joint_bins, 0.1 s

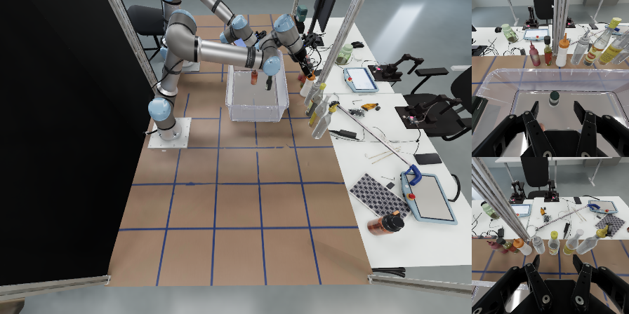R joints 92 -63 73 -140 -91 1, 823 -212 332, 64 0 -77, 1 -100 0, 75. L joints -111 -109 -104 -22 102 -16, 628 46 213, 62 -1 -79, -3 -100 0, 75. Camera 436 -1116 995, -1 49 -87, 100 0 -1

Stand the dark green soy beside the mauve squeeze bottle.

128 128 128 128 128 128 219 128 127 128 129 128 129 220
